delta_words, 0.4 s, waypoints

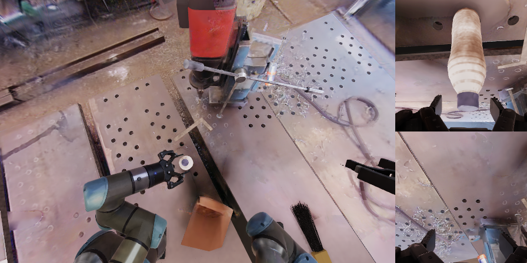R 446 348 5, -1 88 47, -100 -1 -1, 88. L -52 567 4, 71 64 28, -36 0 93, 69. Camera 782, 1 97 25, 100 -1 0

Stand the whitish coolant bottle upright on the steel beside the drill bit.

L right 7 down 8 away 3 tipaway 0 close 52
